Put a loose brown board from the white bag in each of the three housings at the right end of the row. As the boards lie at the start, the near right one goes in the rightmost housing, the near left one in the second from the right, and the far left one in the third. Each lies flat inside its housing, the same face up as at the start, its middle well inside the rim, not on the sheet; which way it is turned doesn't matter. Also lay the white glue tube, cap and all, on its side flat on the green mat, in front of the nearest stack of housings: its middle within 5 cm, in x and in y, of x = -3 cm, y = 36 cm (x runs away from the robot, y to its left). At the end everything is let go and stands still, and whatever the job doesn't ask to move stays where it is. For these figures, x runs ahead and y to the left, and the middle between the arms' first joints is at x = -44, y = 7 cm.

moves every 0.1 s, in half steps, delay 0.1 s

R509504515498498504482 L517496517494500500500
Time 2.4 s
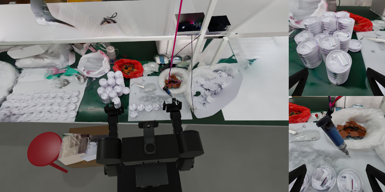C561 R547813412491538592600501510099e570809294 L436810405494535594600500507099e434809285

R516512525495496508482 L534494532488498499500
R537516543496498504472 L552480554490498497500
R545520547496498506483 L566482563486500495500
R534522534494498504491 L549494546488500497500
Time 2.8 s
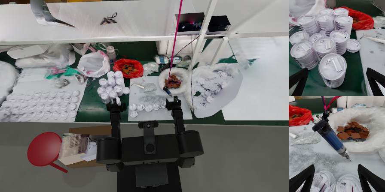C561 R549814418485538591599508513067e572809298 L441809411492543590600501509099e438810292

R533524536492498503484 L547498545488500497494
R533522542493496508483 L551508548482498497494e517494571
R537518541496498504491 L553500550488502495500e509492569
R539520539494498504500 L552496552488504497500
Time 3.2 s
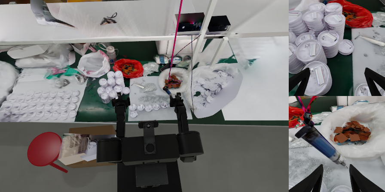C561 R554816425480540589598514516044e577807306 L449808420492551585600500510093e443810305

R535526541490496505500 L551512548482498497500
R535522541492498501500 L551510546486500495500
R537516545494498502500 L555508548486502495493e507482567
R531522544490496505500 L549516550482500495493e501476572
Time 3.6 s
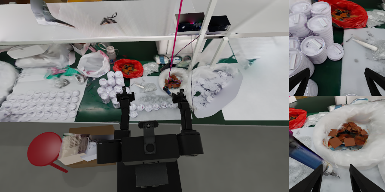C561 R559817433475542587596518519044e581805314 L458809428493559580599498511092e447807318

R531522538490500501500 L547512547486504499500
R531516544492498497500 L541512547486500497500
R523520548490494497500 L553524546482500495500
R525518544490498497500 L549518542484500495500e507470565
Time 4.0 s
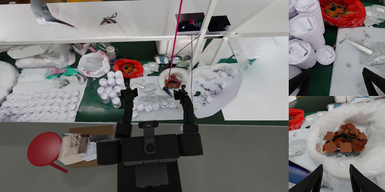C561 R563819442472545585596521521044e584802324 L465811437494567574599496511086e448803330

R513512545488498493500 L545516545484500497494e499464568
R501520546485494489500 L543524549482504501494
R501514542489494489500 L533526540484500499500
R505512540487498485500 L545528537482500495500
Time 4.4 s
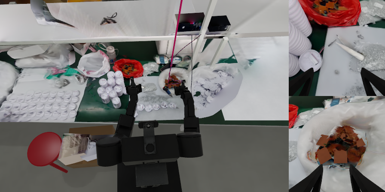C561 R564819453471551581596518523044e585796336 L474814447497574567599494511080e451795344

R501524536483498479500 L551536540480500493500e517450565
R492522531487498485500 L539530539482500495500e507448565
R490518525489498487500 L526526532486504505500
R491530513487500487500 L521540520486500499500
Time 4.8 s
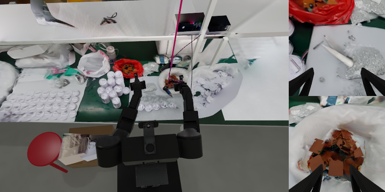C561 R564821459477560577597509522044e585792345 L482818454500580560599491511080e454788353

R489532509487500489500 L527544512486500497500
R483524509488498493500 L523532510488500497500
R477518508492498495500 L515518511490500497500e500468530
R479518507494498496500 L512514507492500497500e494472526
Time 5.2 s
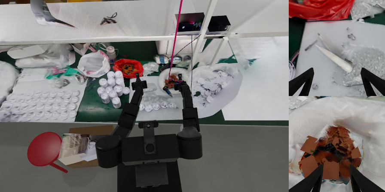C561 R565824462482566573598504521044e584790349 L485824457503584554599489513080e457783359

R480524501494498496500 L500514506498502506500
R484524499492500495500 L494520502496500504500
R482522499492500497500 L496524500494500502500
R482518503494498498500 L500516504
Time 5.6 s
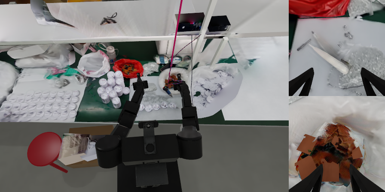C561 R565826462485569571598501520044e583789351 L487827457503585553599489512080e457780361

R482518501494498498500 L502510504496500500500
R484516499 L502506502e495482516
R482512499 Le493486512
R484510499 L494496506499502508500
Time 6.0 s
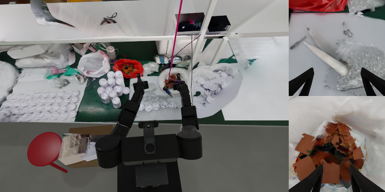C561 R564827463486571569598500520044e583788352 L489830457505586551598487512080e457779363

R484508499 L488500503
R484508499 L488500503
R484510499 L490500503
R488508499 L492500501
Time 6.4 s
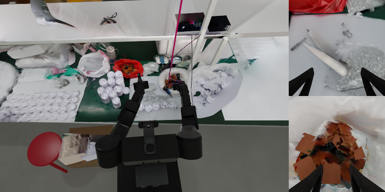C561 R563828463485571569598501520044e582788352 L488829458504586551599488512080e456778364

R494504500 L496498502
hold
hold
hold
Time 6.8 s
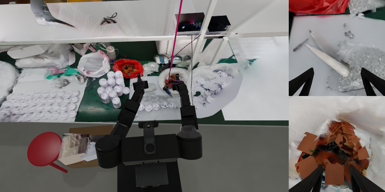C561 R563829463485571568598501521044e582788353 L487829458503586551599489512080e456777364

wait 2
R498506504 L504508502504504498493
R495510508 L508516503510506499493
R498512506 L504532496
R498512500 L501544490
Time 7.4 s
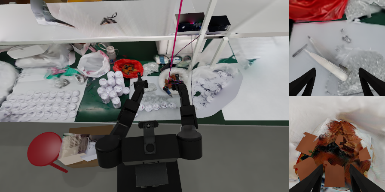C561 R562830464485572568598501520044e581788354 L488829461504582557599489509073e456777364

R502512498 L503550484492500499500
R502512498 L507536488
R500512498 L499518488498494498487
R500508500 L497502488500486496487
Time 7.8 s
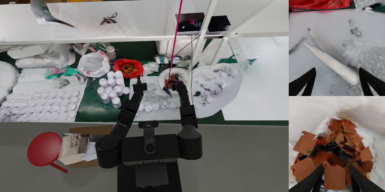C561 R562832463486572568598501520044e581787354 L485836459502584554599491510070e456777364

R500506500 L493502483500484494472e491514487
R500504500 L494508477500484496479e489516487
R500504498 L489508481502490504490
R498504498 L491508485500494498500
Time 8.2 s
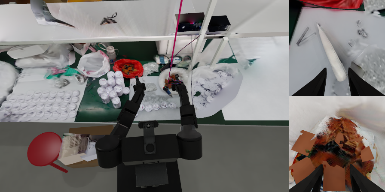C561 R562832464486572568598501520044e581787354 L483836457497584554597489522037e456778363

R498506498 L497506488500494496482
R498506498 L495506488500490498482
R500508498 L495508486500490498491
R500508496 L497510484500492496500
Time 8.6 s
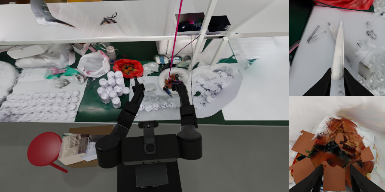C561 R562832464485571568598500520044e581787354 L480836455492584554595490529020e455780362

R498508496 L501510484500494496500
R498508496498500498482 L501510486500496498480e492506495
R498508496498500498482 L503510490500498498480e492502497
R496506496500500500490 L503508492498502502481
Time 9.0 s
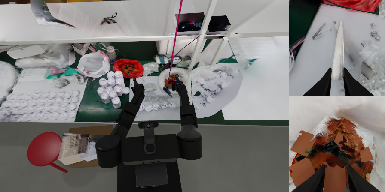C561 R562832464486571569598500521031e581787355 L479836454492584554594488533020e454781361

R500506496 L503508492498502500481
R500504498 L505508492498502500481
L504508494
R500502498500500500506 L502508494
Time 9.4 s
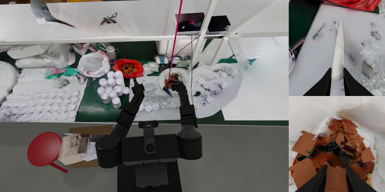C561 R562832464486571569598500520031e581787355 L479836454491584554594489533020e454781361

R500504498 L504508494
L502508494
L502506494
L502506494
L502506494
L502506494
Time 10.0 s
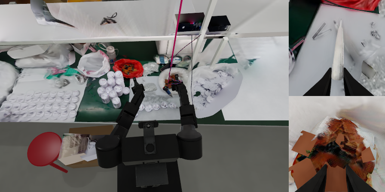C561 R562832464486571569598500520031e581787354 L479836454491584554594489532020e453781361

L502506496
L502506496
R500492498 L500488494
R500484498500500502500 L497472492500498500490
R502470494503498508500 L485448487506498504490
R507458490507500511500 L471426488510500505490
R517464493508502505500 L477428506514500503490
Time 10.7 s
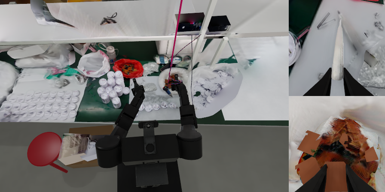C561 R560830462482571568597504522031e581788353 L478833447491587549594491534019e450784358

R521466485508502507490 L476426504516500503490
R528462476507502513490 L471424488512500503490e444502492
R534466476507502509490 L473434488514500501490e446500492
R542470471506504504490 L459440487514500505490
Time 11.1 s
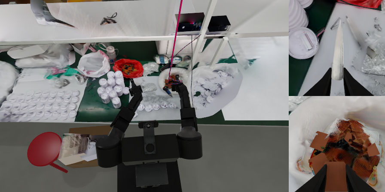C561 R559828459477569569597510522031e582791349 L473826443489585551593491535019e443787354

R537466465507504509490 L464438475512500503490
R532470470510502507490 L473446482512502503490
R534480466506502504490 L465448479512502503490
R533476462506504506490 L460446473512500503490
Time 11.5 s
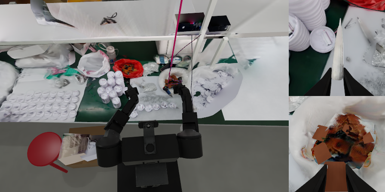C561 R561826452473567569596517522031e584795341 L466821436488585552593492535019e433789350

R532474468508504503490 L463452479514500503490
R529480464506502500490 L464456475512500505490
R527476462 L462454467510500505490
R526476468506502500490 L466456477512500503490
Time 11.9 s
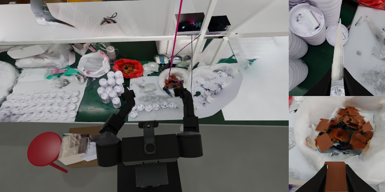C561 R562826445470565570595521521031e585798334 L459817427486584553593493535019e424790344

R523480464 L458462475512500503490
R519476461506502496490 L458460467510500503490
R514476467506502496490 L460462473510498503490
R509478465504500494490 L460466475510500503490
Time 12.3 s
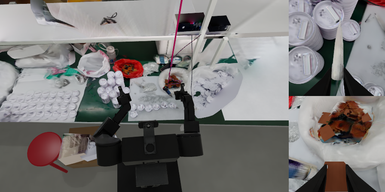C561 R563826438470565570596521521031e585800327 L451815419484583554593494536019e415791337

R503474462505500492490 L458466467510500503490
R502474468506500494490 L460470471510500503490e451482478
R496480466504500494490 L456476471508500505490e448480476
R491478463503500492490 L458474467508502505490
